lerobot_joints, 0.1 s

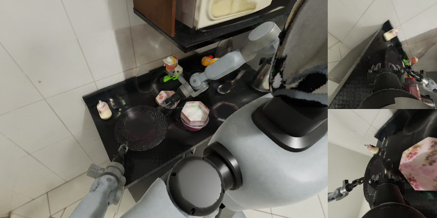R joints -155 -60 73 86 143 -13 -23, 494 37 44, 15 83 -53, 27 -55 -79, 39. L joints 149 -11 -60 -117 -128 -4 10, 388 276 40, 72 -45 -52, 22 -56 80, 38. Camera -54 318 811, 55 -33 -77, -52 -86 0
{"right_j1.pos": -155.2, "right_j2.pos": -59.6, "right_j3.pos": 73.4, "right_j4.pos": 86.0, "right_j5.pos": 142.6, "right_j6.pos": -12.6, "right_j7.pos": -22.8, "right_grip.pos": 39, "left_j1.pos": 149.2, "left_j2.pos": -10.7, "left_j3.pos": -59.9, "left_j4.pos": -117.4, "left_j5.pos": -128.0, "left_j6.pos": -4.3, "left_j7.pos": 10.2, "left_grip.pos": 38}

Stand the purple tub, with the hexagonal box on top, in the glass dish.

{"right_j1.pos": -153.9, "right_j2.pos": -59.6, "right_j3.pos": 71.8, "right_j4.pos": 86.7, "right_j5.pos": 142.7, "right_j6.pos": -12.2, "right_j7.pos": -23.7, "right_grip.pos": 39, "left_j1.pos": 149.8, "left_j2.pos": -13.0, "left_j3.pos": -61.4, "left_j4.pos": -118.0, "left_j5.pos": -126.8, "left_j6.pos": -2.7, "left_j7.pos": 9.9, "left_grip.pos": 39}
